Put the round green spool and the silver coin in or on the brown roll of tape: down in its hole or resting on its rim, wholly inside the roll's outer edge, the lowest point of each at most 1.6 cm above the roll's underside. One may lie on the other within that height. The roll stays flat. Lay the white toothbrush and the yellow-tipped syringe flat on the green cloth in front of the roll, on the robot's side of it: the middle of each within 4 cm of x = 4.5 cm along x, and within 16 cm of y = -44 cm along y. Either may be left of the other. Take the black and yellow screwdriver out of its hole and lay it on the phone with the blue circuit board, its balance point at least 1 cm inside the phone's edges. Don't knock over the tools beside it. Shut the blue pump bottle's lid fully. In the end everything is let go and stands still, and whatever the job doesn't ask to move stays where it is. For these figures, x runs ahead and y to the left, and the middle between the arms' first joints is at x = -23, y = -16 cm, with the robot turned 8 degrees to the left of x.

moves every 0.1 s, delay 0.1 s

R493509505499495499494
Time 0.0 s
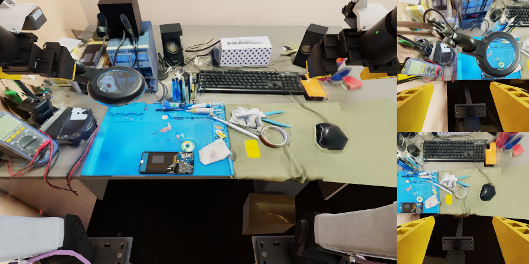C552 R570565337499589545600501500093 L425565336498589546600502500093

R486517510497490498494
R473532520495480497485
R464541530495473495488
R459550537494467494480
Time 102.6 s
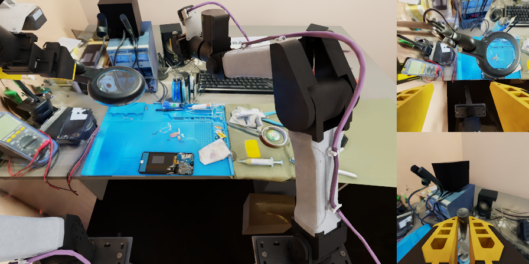C552 R481583407433515573574504567012 L425565336498589546600502500093

R502509499496499498490
R502508499497499499490
R501507499497499499490
R500505498
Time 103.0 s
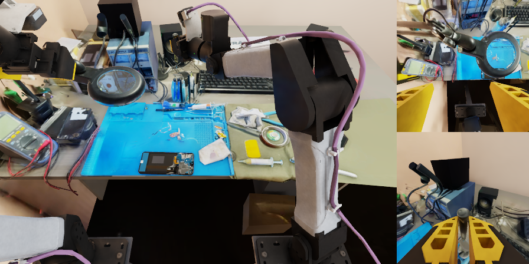C552 R481584406433517572574504567012 L425565336498589546600502500093

R499504498
R499502499
hold
hold
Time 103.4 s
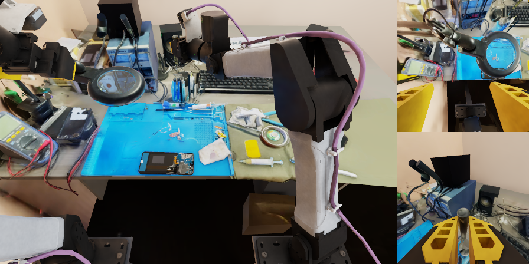C552 R480585406433519571573505568012 L425565336498589546600502500093

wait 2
R501502500
R501505500
R501508500
R502511499
R502514499
R502516499
R502518498
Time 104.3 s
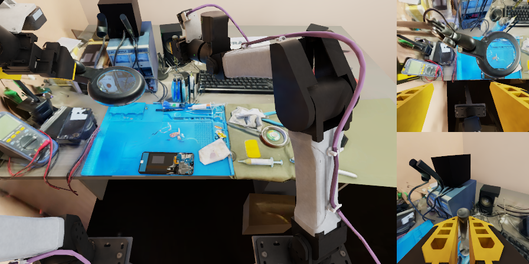C552 R480586406432519571573505568012 L425565336498589546600502500093

R502518498
R502519497
R501519496
R501521496
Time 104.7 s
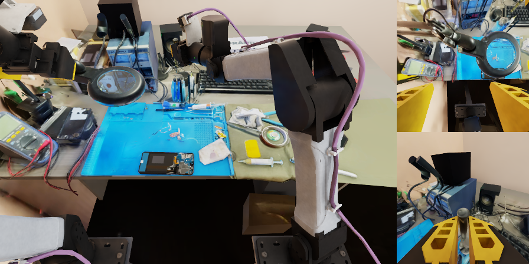C552 R481587405432519571573505568012 L425565336498589546600502500093

R501521496
R501521497
R501522497
R501520498
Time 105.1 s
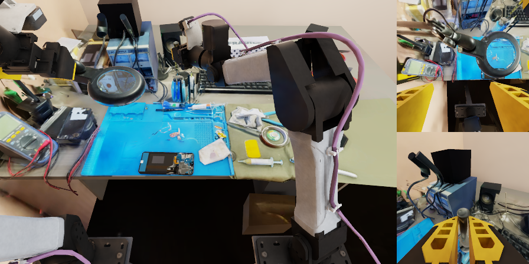C552 R481590404432518571573505568012 L425565336498589546600502500093

R501518498
R501515498
R502514498
R502514498
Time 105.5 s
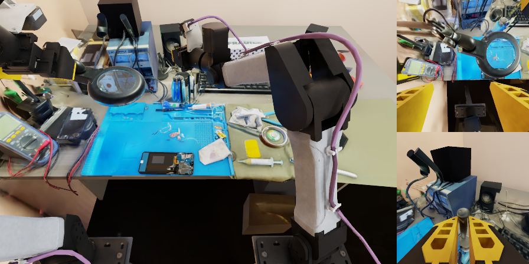C552 R481591404432518571573505568012 L425565336498589546600502500093

R502513499
R501502500
R501495500
R501488500
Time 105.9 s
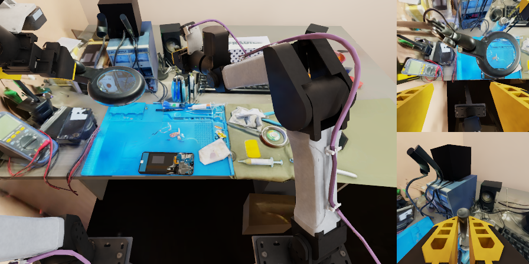C552 R481592404432517571573505568012 L425565336498589546600502500093

R501482500
R501477501
R501473500
R502473500
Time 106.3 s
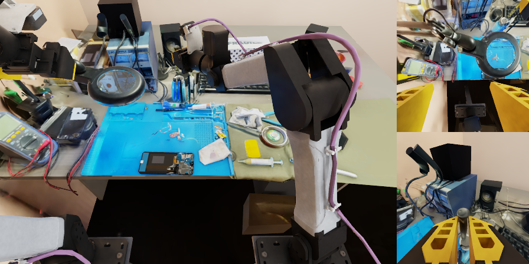C552 R481592404432519571573505568012 L425565336498589546600502500093

R502473499
R502473499
R501473499
R502473499
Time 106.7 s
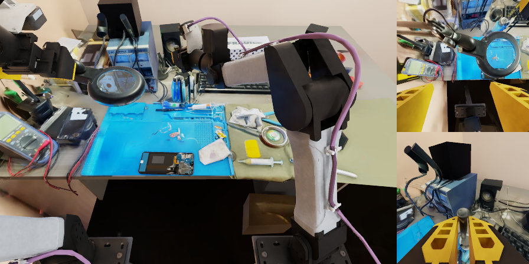C552 R481592404432520571573506568012 L425565336498589546600502500093

R502473499
R502474498
R501475498504500501490
R501480500504500501490
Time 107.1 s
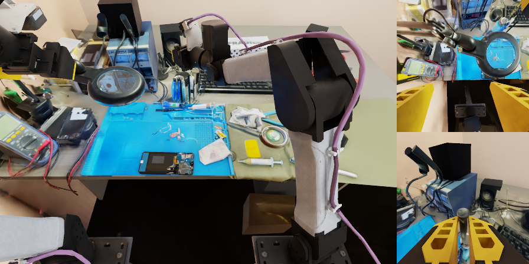C552 R481590404432522571573506568012 L425565336498589546600502500093

R501489501
hold
R500505500
R500505500
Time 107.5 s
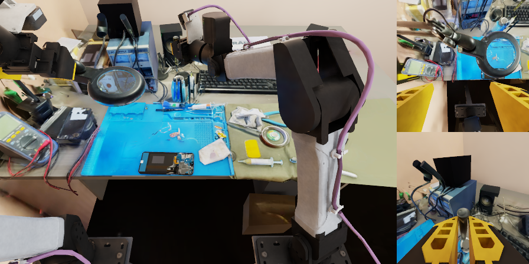C552 R481585404432518571573505568012 L425565336498589546600502500093

R500504500
R500504500
R500504500
R499504500
R500504500
R500504500
R500504500
R501492499
R502481498
R516480485490507500490
R529476471481514502490
R545482455471522503490
R555499446463528504490
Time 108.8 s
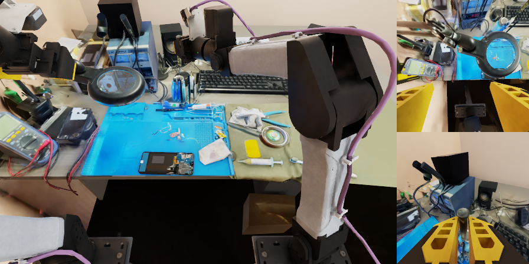C552 R485580399436526573577511563012 L425565336498589546600502500093

R550528443455532503490
R542552442449534502490
R525569441446535501490
R514574437445535501490
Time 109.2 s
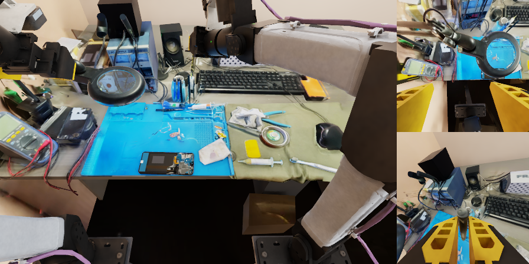C552 R498577384454549575589532533012 L425565336498589546600502500093

R506569436446536501490
R502559439449538501490
R499560442450539500490
R499567438448539498490
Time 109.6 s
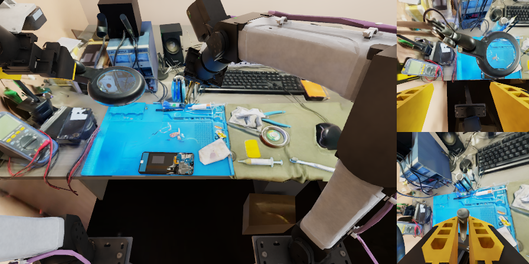C552 R496592368470579554591541490012 L425565336498589546600502500093

R500569434447538496490
R498565431447538497490
R495560432448536498490
R491557432449535499490
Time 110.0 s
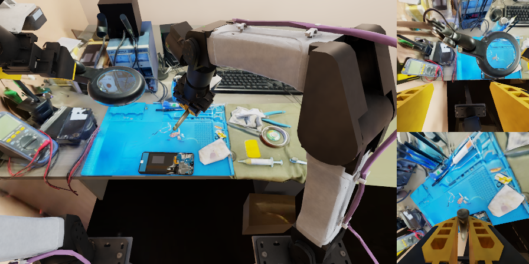C552 R493610353483596522580526446012 L425565336498589546600502500093

R490553442461526498490
R489549449473517497490
R491541459482510496490
R493537469487507497490
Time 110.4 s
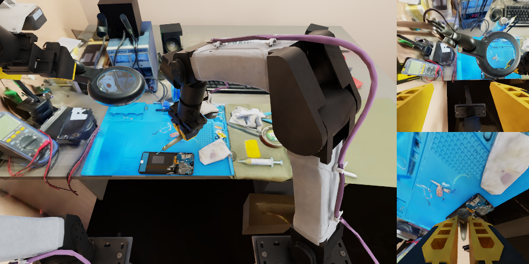C552 R489624341484599496566508425012 L425565336498589546600502500093

R497528481491506497490
R502522486492505497490
R504518486492503496490
R505517485491503495490
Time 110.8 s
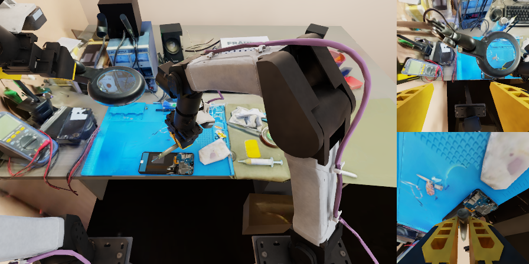C552 R487628339482598495563508423012 L425565336498589546600502500093

R506517483491502495490
R506517483490502495490
R506515484491502495490
R506510488493501496490
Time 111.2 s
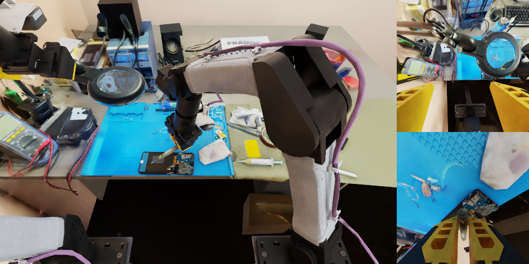C552 R487630337483598492562505422012 L425565336498589546600502500093

R506504490495501497490
R505500493497500498490
R504499495
R503499497
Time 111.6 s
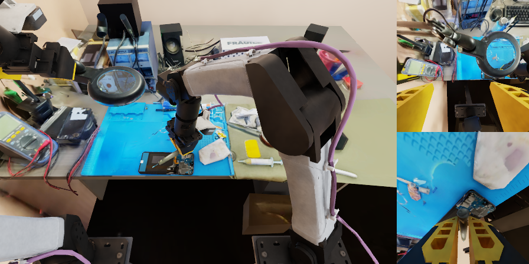C552 R488632335485598488561500421012 L425565336498589546600502500093

R501499499
hold
R500498501
R500498501
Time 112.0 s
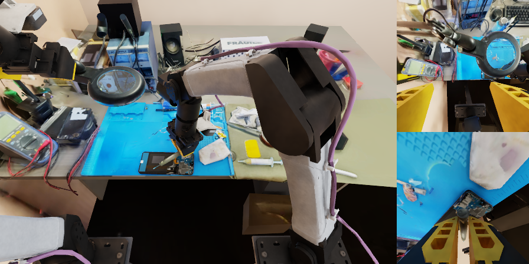C552 R489632334486598487561498421012 L425565336498589546600502500093

R499498501
R500498501
R500498501
R500498501
R500498501
R500498501
R499505501
R498512500
R497516501
R494517504
R492516506503500502490
R492517507503500502490
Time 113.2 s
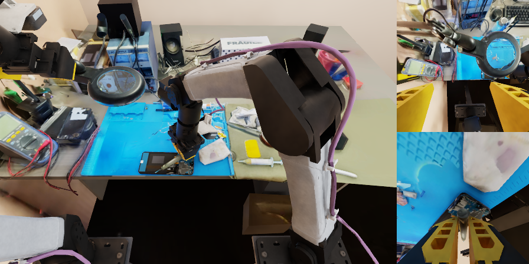C552 R489635333487598486561497421012 L425565336498589546600502500093

R493515506
R494513506
R494511506502500501516
R495510506502500501516
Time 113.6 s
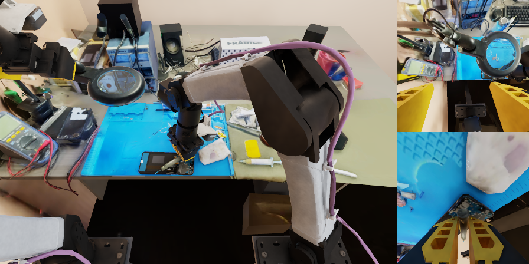C552 R489636333486598487562498421012 L425565336498589546600502500093

R495510505501500500513
R495510505
R496509504
R497504505
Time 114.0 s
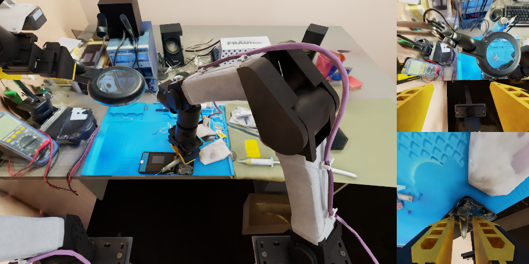C552 R488638333487598486562497422026 L425565336498589546600502500093

R497501505
R497501505
R497501504
R498501503
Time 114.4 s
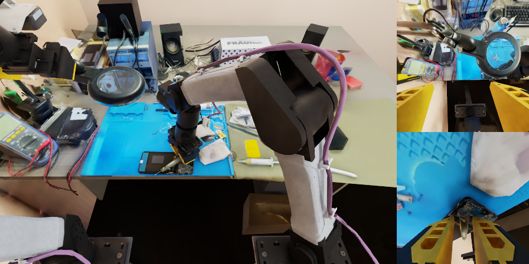C552 R488639333486598487562498422026 L425565336498589546600502500093

R499501502
hold
hold
hold
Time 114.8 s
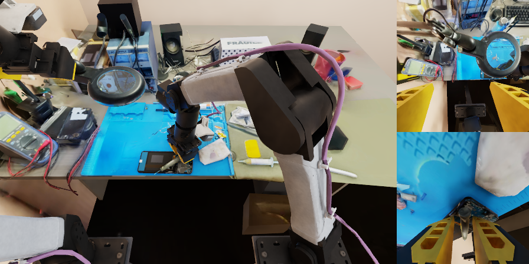C552 R487639334485598487562499422026 L425565336498589546600502500093

hold
R501497500
R501494500
R501488500
R502482499
R502471500
R504463499
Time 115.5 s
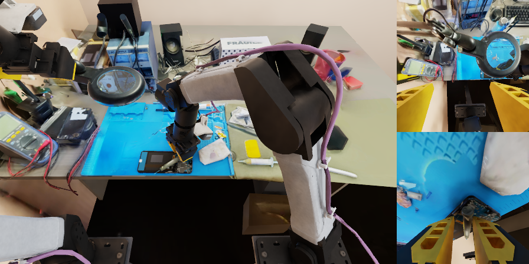C552 R486638335485598489562501421026 L425565336498589546600502500093

R502456507498503499500
R501453515497506500500
R495468530495516502500
R492489540491525504500
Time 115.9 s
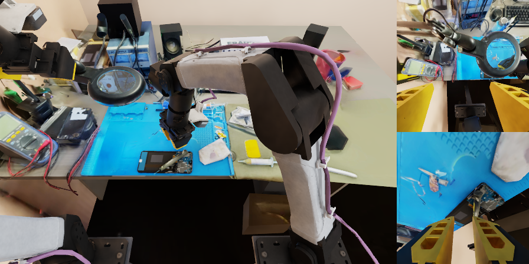C552 R481626341481598493560506420026 L425565336498589546600502500093

R496509536488526503505
R497515528488524503505
R497509515491515502500
R495503509494509503500
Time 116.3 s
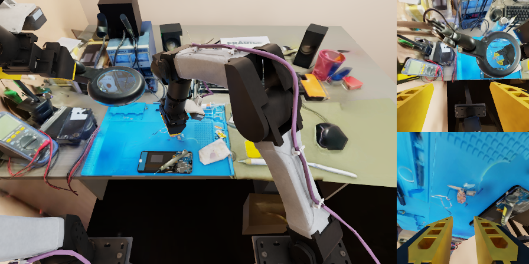C552 R477632355477597493540503408030 L425565336498589546600502500093

R498496504495505502500
R502493500496503502500
R504490498496502502500
R506489496496501501500
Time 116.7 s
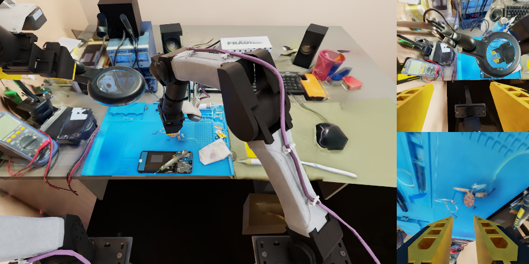C552 R475634358475597492536502407030 L425565336498589546600502500093

R506489496496501501500
R506489497496501501500
R506491497497501501500
R505493498
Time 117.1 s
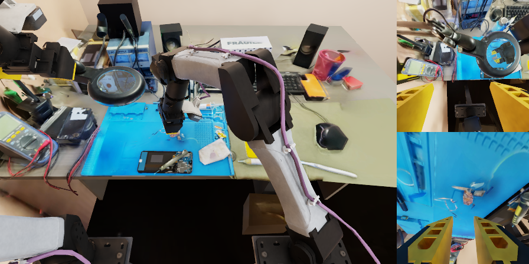C552 R475633357475596491535500406030 L425565336498589546600502500093

R503494498
R501494498
R500494499
R500495500
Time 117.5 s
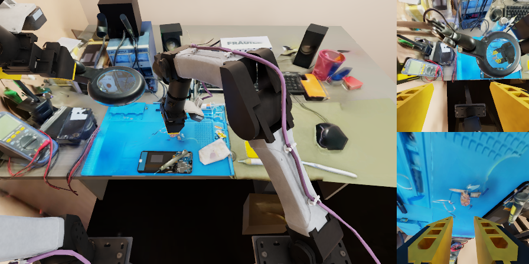C552 R477633357475596488534498406030 L425565336498589546600502500093

R499495500
R499495500
R499495500
R499495500
R500496500
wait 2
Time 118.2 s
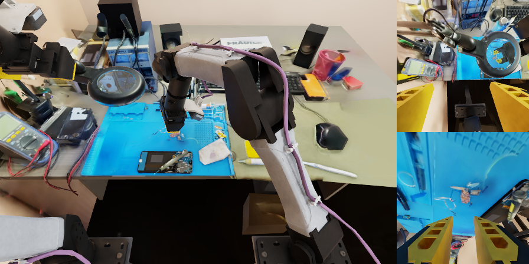C552 R477631357474596489534499406030 L425565336498589546600502500093

R499503500
R499502501
R499502501
R499502501
R499502501
R499502501
R499502501
R499502501
R502503501
R504505501
R505508500
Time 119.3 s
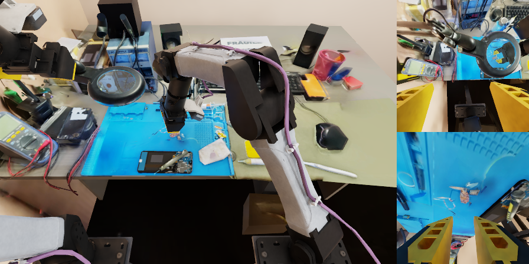C552 R477631357474596489534498406030 L425565336498589546600502500093

R505509501
R503510503
R501512505
R501512506503501502500
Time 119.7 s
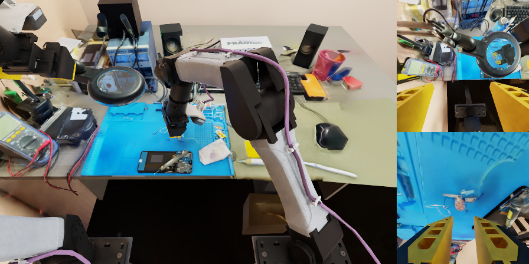C552 R478636355476596487535496406030 L425565336498589546600502500093

R500513507503501502500
R500512507
R500509507
R501507506
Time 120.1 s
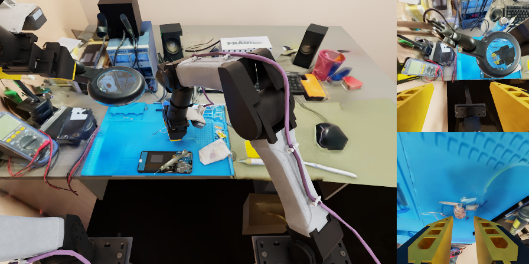C552 R478639355475596488535498406030 L425565336498589546600502500093

R502505505
R502503505
R502503505
R502503504
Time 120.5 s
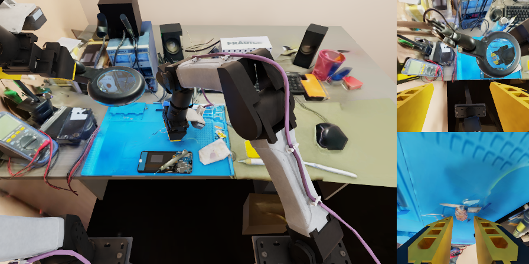C552 R478640355474596489535499406030 L425565336498589546600502500093

R503503504
R502503503
R502503502
R501503500
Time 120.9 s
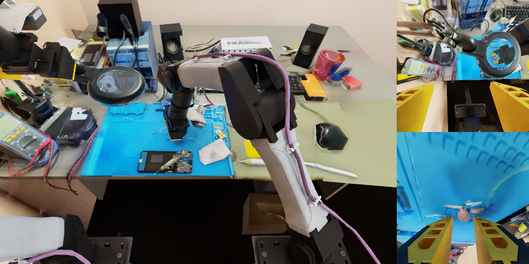C552 R478640357473596490534500406030 L425565336498589546600502500093

R501503499
R501502499
R501502499
R501502499
R501502499
R501502499
R501502499
R501502499
R501502499
R500502499499500499495
R500502499499500499495
R501501499499500499494
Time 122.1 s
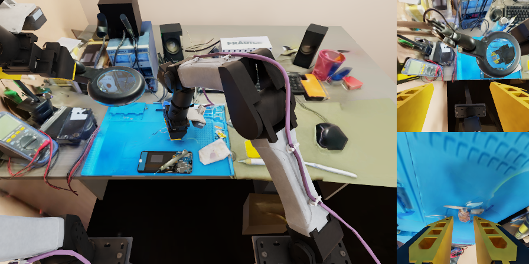C552 R478640357473596490534500406028 L425565336498589546600502500093

R501502499499500499494
R501501499499500499494
R500501499499500499494
R501501499499500499494
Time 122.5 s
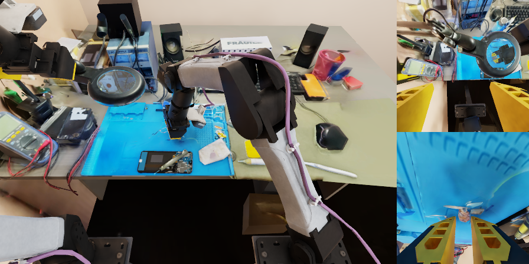C552 R478640357473596490534500406020 L425565336498589546600502500093

R501501499499500499494
R500501499499500499494
R500501499499500499495
R501501499499500500495
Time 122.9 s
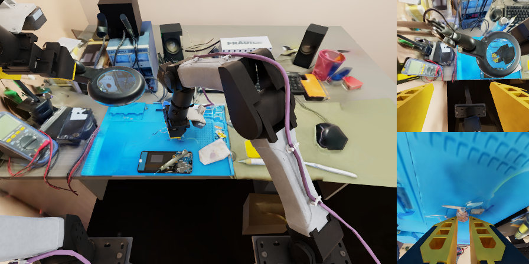C552 R478640357473596490534500406014 L425565336498589546600502500093

R501501499500500500495
R501501499500500500507
hold
hold
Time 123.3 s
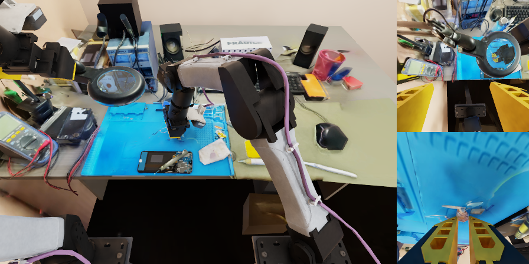C552 R478640357474596490534500406013 L425565336498589546600502500093

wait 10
R499499500
R498496501
R495493503500499500500
R493490505500498500500
R487490508500495500500
R482490510501491500500
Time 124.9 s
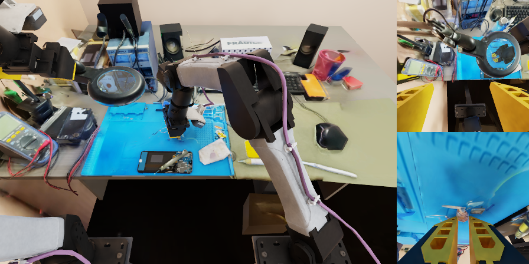C552 R478640357474596489534499406013 L425565336498589546600502500093

R480491510501489501500
R482492507500488500500
R486495501499490500500
R488498497499492500500
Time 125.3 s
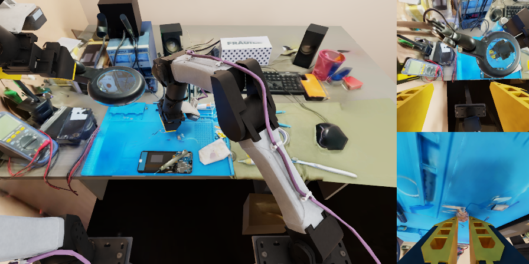C552 R473640363474596489541500409013 L425565336498589546600502500093

R492500493498494500500
R491502494499496500500
R491502495499497500500
R491501495
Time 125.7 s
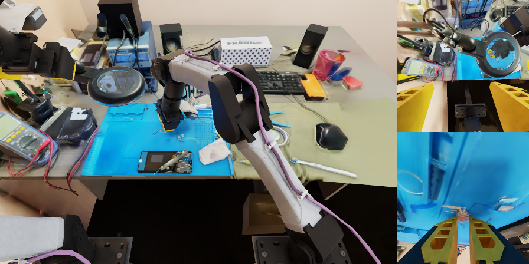C552 R473640364476596487544500410013 L425565336498589546600502500093

R491501494
R492501494
R492501494
R492501494
R492501495
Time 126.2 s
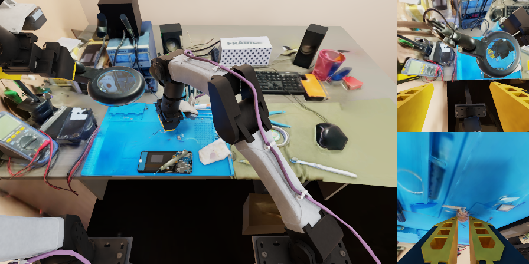C552 R472640363476596487545499411013 L425565336498589546600502500093

R495502496
R498501497
R501501499
hold
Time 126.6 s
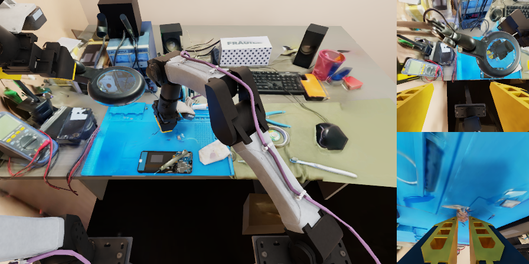C552 R470640362476596487547500412013 L425565336498589546600502500093

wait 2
R501501499499500500517
R501501499499500500517
R500501501500500501511
R498501505
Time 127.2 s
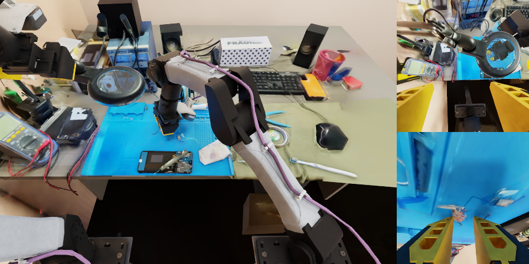C552 R471640361477596484547497412028 L425565336498589546600502500093

R498501505
R498501505
R498498506503500502500
R497495506503500502500
R497491506504500503500
R496486507505500503500
R495478508506501505500
R494470509507501505500
R494464510508501506500
R493458511509501507500
R494459510509501507500
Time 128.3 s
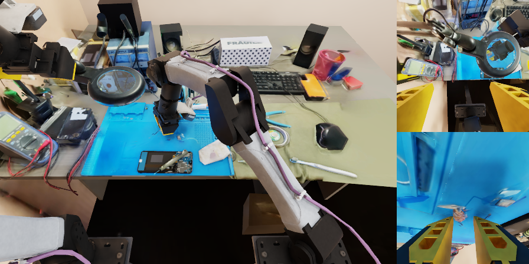C552 R470640361476596485547498412029 L425565336498589546600502500093

R494459510509500507500
R494460509508500506500
R494460509508500506500
R494461508508501506500
